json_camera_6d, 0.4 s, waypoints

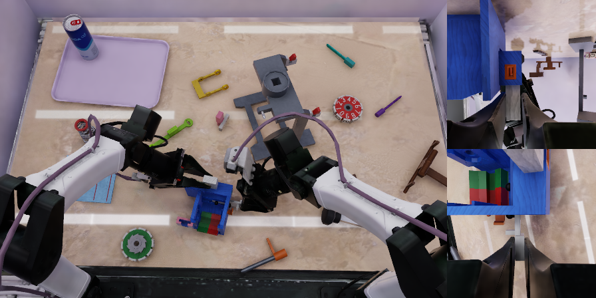R 47 125 874, -73 31 61, 21 -75 63, 10. L -44 72 853, 71 40 58, 22 -91 36, 16. Camera 907, -2 -37 -93
{"right": {"position": [0.047, 0.125, 0.874], "rotation": [-0.653, -0.583, -0.482, 0.209, -0.752, 0.626], "gripper": 0.010}, "left": {"position": [-0.044, 0.072, 0.853], "rotation": [-0.672, 0.124, 0.730, 0.219, -0.908, 0.356], "gripper": 0.016}}

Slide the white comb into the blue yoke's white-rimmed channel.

{"right": {"position": [0.020, 0.112, 0.873], "rotation": [-0.641, -0.577, -0.506, 0.214, -0.768, 0.604], "gripper": 0.000}, "left": {"position": [-0.044, 0.072, 0.853], "rotation": [-0.673, 0.125, 0.729, 0.217, -0.909, 0.356], "gripper": 0.000}}
